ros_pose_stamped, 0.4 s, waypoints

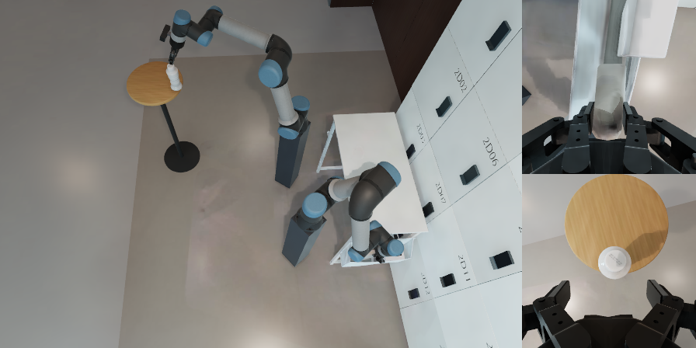R 685 -494 422, 33 -9 -94, -25 -97 0, 85. L -345 494 -77, 3 -20 -98, -13 97 -20, 30. Camera 336 950 1824, -4 -45 -89, -100 7 2
right_pose: {position: {x: 0.6852, y: -0.4944, z: 0.4217}, orientation: {x: 0.977, y: -0.126, z: 0.173, w: 0.021}}
right_gripper: {position: 0.0850}
left_pose: {position: {x: -0.3452, y: 0.4942, z: -0.0768}, orientation: {x: -0.068, y: 0.992, z: -0.102, w: 0.006}}
left_gripper: {position: 0.0305}

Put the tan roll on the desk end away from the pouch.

right_pose: {position: {x: 0.6852, y: -0.4942, z: 0.4217}, orientation: {x: 0.977, y: -0.126, z: 0.173, w: 0.022}}
left_pose: {position: {x: -0.3433, y: 0.5073, z: 0.0994}, orientation: {x: -0.068, y: 0.993, z: -0.094, w: 0.006}}
left_gripper: {position: 0.0002}
